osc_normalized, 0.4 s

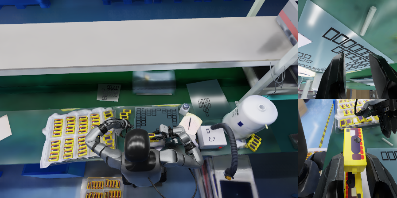R 159 -71 148, -4 95 -31, 99 0 -13, 25. L 272 81 56, 24 -43 -87, 77 63 -10, 30. Camera -144 -36 1176, 49 -2 -87, -4 -100 0

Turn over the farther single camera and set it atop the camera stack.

[-0.037, -0.031, -0.021, -0.057, -0.067, 0.026, 1.00, 0.000, 0.028, -0.029, 0.121, -0.003, -0.050, 0.28]
